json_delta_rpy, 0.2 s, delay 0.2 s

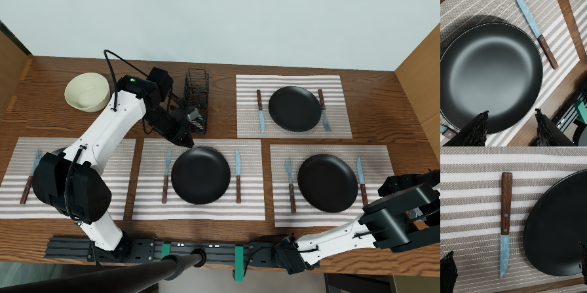R 187 -573 145, -1 17 -99, -9 98 17, 85. L 313 54 185, -15 -50 -85, -52 -69 50, 28. Camera 22 -50 861, 38 0 -92, 3 -100 1

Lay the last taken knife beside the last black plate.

{"left": {"position": {"x": 14.1, "y": 19.9, "z": 6.1}, "rotation": {"roll": -2.1, "pitch": 9.4, "yaw": 10.5}, "grip": 0.29}}
